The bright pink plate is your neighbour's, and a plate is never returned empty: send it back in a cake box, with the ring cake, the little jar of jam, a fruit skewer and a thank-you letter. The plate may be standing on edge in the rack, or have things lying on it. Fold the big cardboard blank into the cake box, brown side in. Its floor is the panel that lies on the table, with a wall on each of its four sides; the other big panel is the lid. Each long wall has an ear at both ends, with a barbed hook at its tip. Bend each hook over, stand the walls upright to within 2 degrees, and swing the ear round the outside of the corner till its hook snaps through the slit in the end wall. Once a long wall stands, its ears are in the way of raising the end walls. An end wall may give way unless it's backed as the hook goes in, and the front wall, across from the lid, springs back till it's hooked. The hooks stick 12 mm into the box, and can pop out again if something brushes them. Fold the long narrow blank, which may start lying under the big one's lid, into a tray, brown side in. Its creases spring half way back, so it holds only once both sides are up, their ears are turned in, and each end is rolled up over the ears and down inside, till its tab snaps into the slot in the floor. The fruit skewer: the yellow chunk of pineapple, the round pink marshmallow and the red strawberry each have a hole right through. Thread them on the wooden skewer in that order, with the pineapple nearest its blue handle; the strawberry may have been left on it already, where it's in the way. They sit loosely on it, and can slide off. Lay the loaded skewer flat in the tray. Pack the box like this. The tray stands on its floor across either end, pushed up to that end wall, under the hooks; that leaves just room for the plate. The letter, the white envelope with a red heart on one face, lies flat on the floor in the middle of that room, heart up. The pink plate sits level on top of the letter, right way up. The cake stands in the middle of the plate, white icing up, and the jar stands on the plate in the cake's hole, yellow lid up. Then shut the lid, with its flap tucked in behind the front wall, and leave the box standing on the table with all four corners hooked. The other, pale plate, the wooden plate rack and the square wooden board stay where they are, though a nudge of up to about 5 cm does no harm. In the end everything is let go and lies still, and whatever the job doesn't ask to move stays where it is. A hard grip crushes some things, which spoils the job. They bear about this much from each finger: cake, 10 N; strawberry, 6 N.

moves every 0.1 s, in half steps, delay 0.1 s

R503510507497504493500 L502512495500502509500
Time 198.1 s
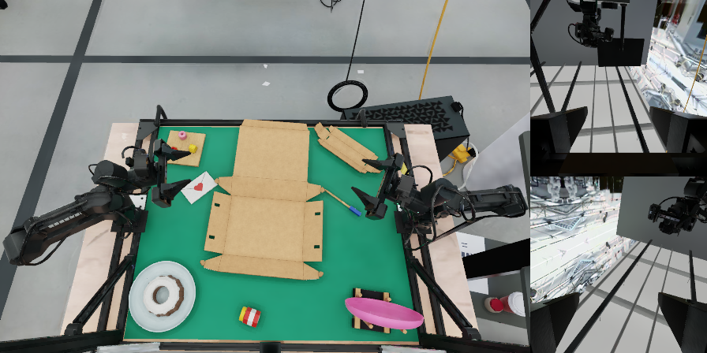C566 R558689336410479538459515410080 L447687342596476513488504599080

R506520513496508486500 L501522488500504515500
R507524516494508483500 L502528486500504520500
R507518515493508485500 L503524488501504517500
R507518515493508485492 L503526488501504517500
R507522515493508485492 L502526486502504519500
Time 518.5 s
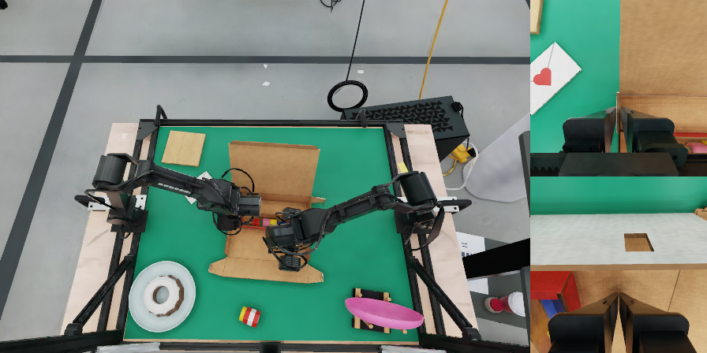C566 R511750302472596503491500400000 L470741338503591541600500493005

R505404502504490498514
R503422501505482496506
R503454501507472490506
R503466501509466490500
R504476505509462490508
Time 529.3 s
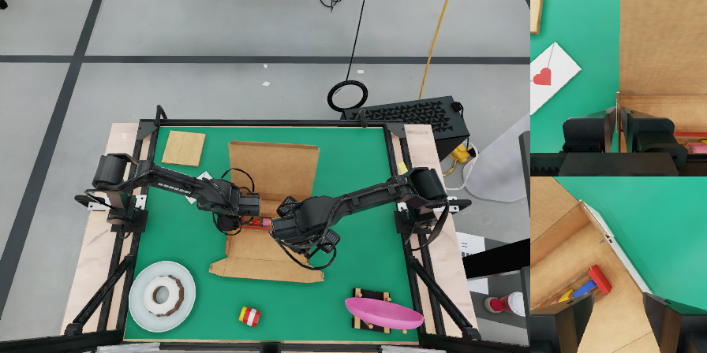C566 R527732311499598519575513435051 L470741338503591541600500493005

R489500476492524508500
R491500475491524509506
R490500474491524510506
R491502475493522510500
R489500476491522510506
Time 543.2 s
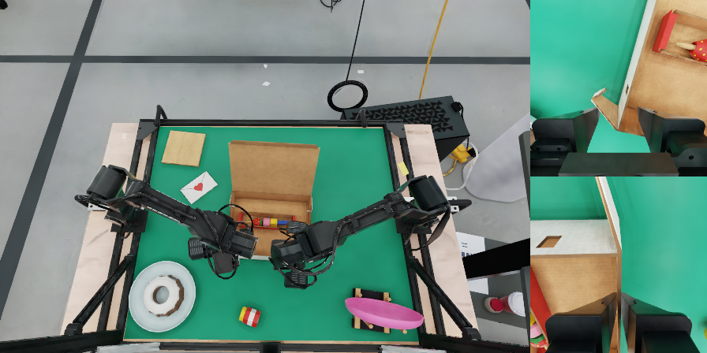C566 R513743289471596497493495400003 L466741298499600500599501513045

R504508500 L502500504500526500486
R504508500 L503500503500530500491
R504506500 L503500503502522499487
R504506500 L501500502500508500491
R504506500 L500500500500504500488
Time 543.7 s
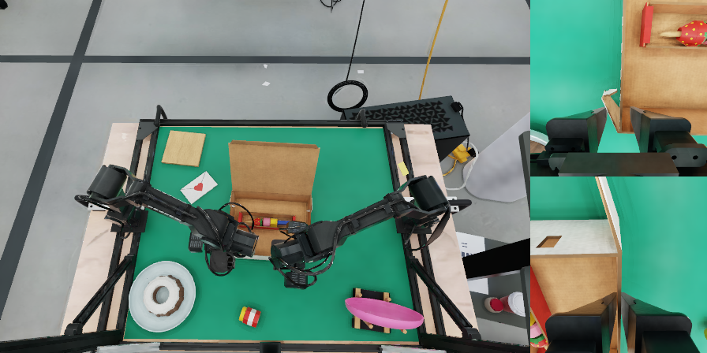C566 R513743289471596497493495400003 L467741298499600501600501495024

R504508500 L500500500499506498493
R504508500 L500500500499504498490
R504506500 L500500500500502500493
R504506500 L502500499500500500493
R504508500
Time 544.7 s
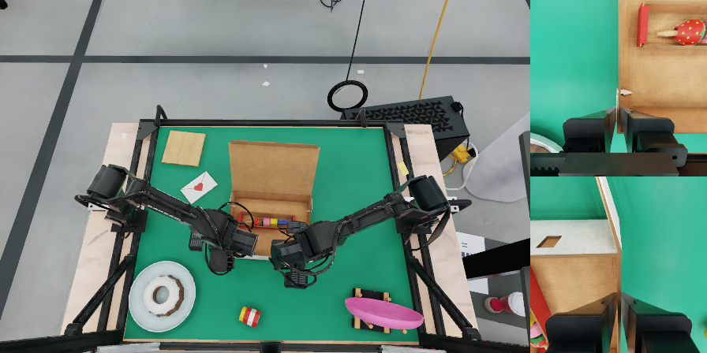C566 R513743289471596497493495400003 L467741298500600500600500493005

R504506500
R503506501
R503506501
R504504498
R504504498
R503506501
R503506501
R504506500
R504506498
R502506499
R503506501
R504506500
R503506501501500497520
R504506500501500497520
R503504501499500498515
R498496501
R497496499
hold
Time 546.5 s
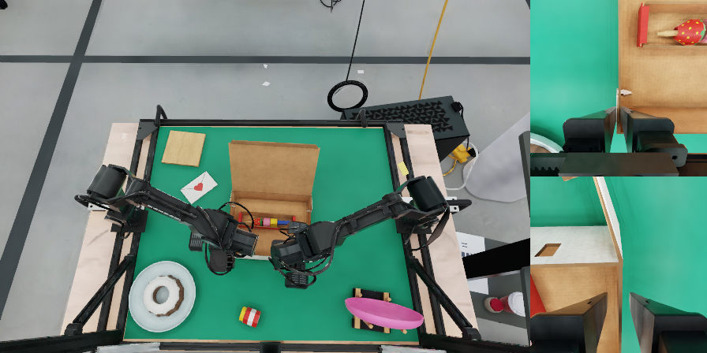C566 R514745289473596497493495400021 L467741298500600500600500493005

hold
R500472500
R502444499
R500428500
R500430500
R511460500503486497508
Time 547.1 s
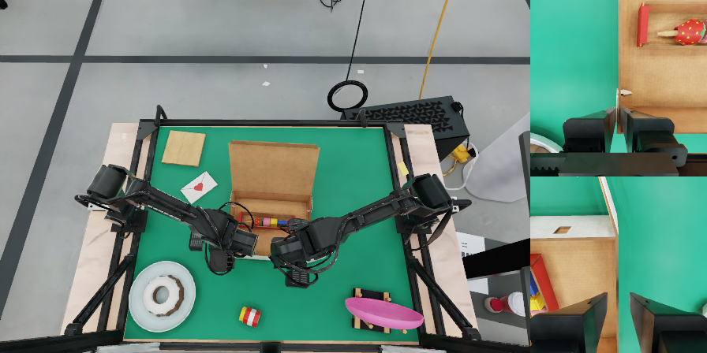C566 R514733288473596497493495400021 L467741298500600500600500493005

R522486501506472493508
R527502501509462490513
R527502501507462490509
R526502499508464492513
R526502499508464492509
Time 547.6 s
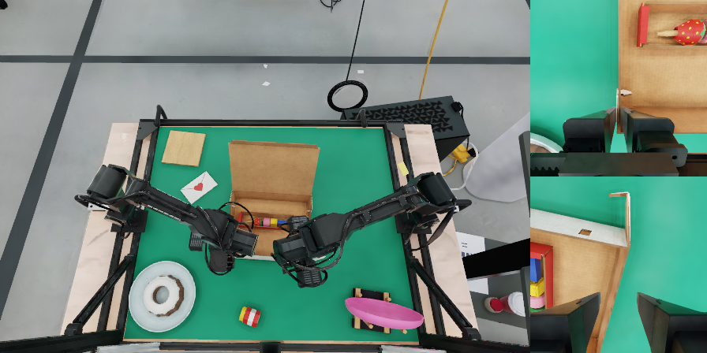C566 R520731288481598495521499402040 L467741298500600500600500493005

R525502502507464490513
R527502501507464490508
R527502501507464490513
R526502499508464492509
R524506500507464490513
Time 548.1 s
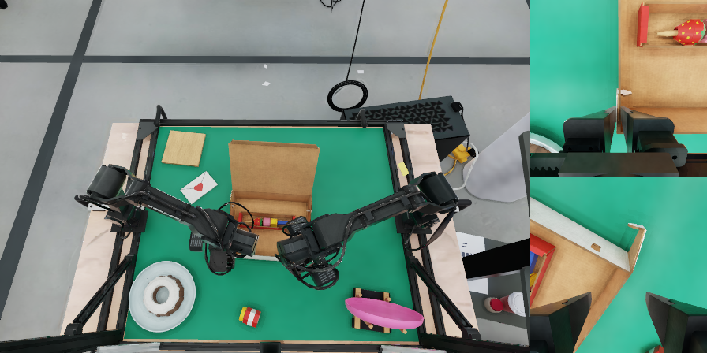C566 R527731289490599496550501414059 L467741298500600500600500493005

R522510501507464490508
R518514501505468491511
R513516501506472493507
R506520499505480496506
R503522501505486496500
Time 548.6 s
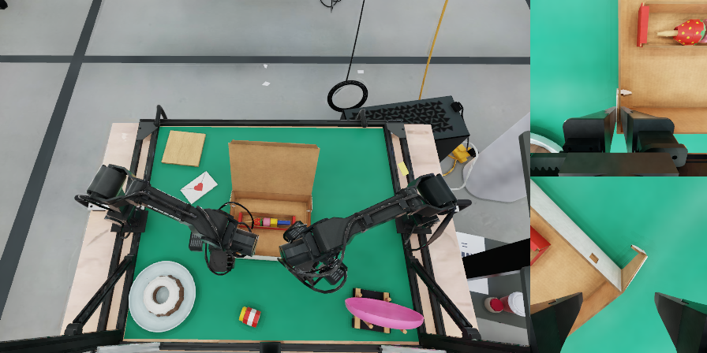C566 R531734288498600498571500430074 L467741298500600500600500493005

R501522502503490497500
R500520500501490497500
R500518500501492497500
R500510500
R501510502
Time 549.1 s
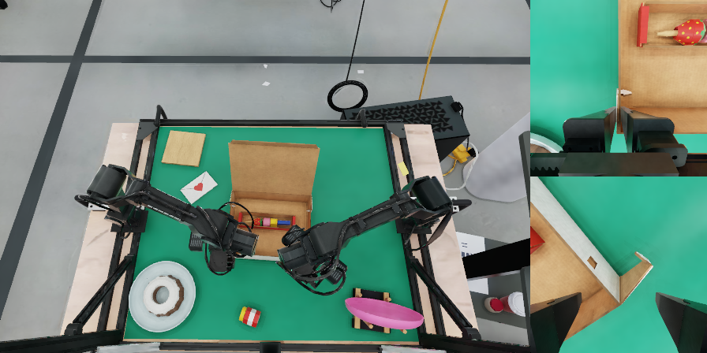C566 R531739288500600499576500434075 L467741298500600500600500493005

R500512500
R500512500
R500510500
R501506506500488500494
R501502508502478499494
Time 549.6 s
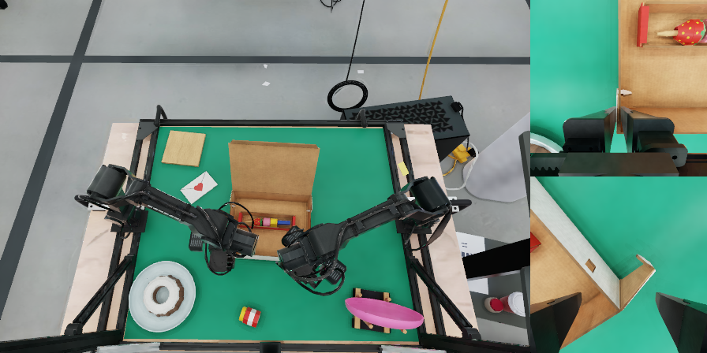C566 R531741289500600499577500436073 L467741298500600500600500493005

R502500505502482499500
R501498506501482502493
R501500506501476502493
R501500506500478500500
R501500506500480500490
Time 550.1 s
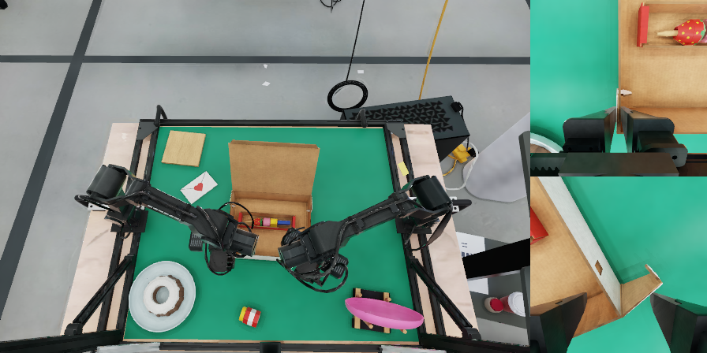C566 R531741290500600500588500453063 L467741298500600500600500493005

R501500506500478500491
R501502506502472499486
R501502506502468499490
R500500504502472499486
R498500505500478500491
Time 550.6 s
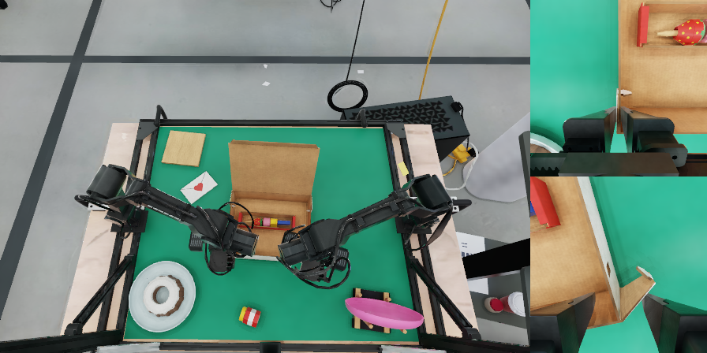C566 R531741292500600500597500474043 L467741298500600500600500493005

R497500503500474500487
R497500503500470500491
R497500503500478500487
R499500503500492500491
R499500503500496500488
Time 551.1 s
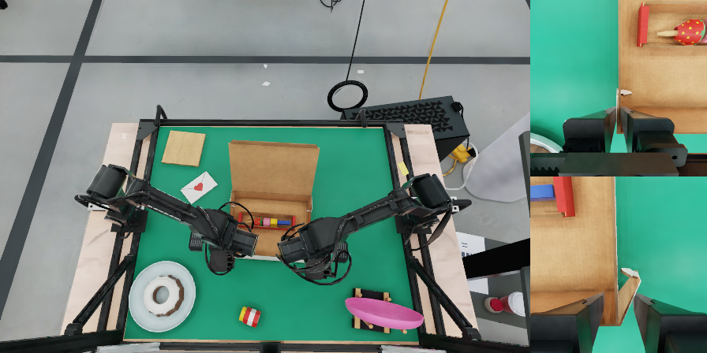C566 R531741293501600499600499491024 L467741298500600500600500493005

R498500501501494502492
R500500500500496500490
R500500500500500500493
R497500499500500500493
hold
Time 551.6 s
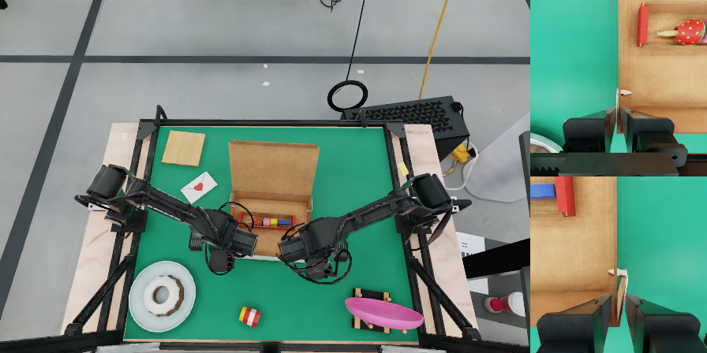C566 R531741293501600500600499493009 L467741298500600500600500493005

R498502501500500500491
R498502501500500500493
R500504500500500500495
R500502500500500500495
R500502500500500500495
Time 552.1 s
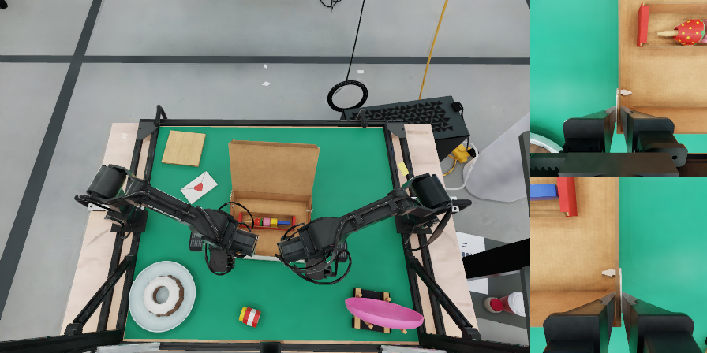C566 R531741293500600500600500493005 L467741298500600500600500493005

hold
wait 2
R501502502502500499519 L500500500500500500520
R501502502502500499519 L498500501500500500520
R500502500500500500515 L498502501500500500516
hold
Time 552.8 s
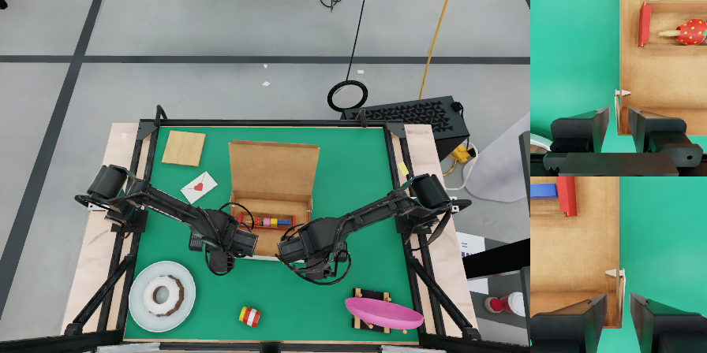C566 R531741293500600500600500493022 L467742298500600500600500493024

hold
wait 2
R500460500 L500458500
R502420499 L500420500
R495438504500508500505 L499426503500490500500
R488480512500518500505 L497458508500482500500
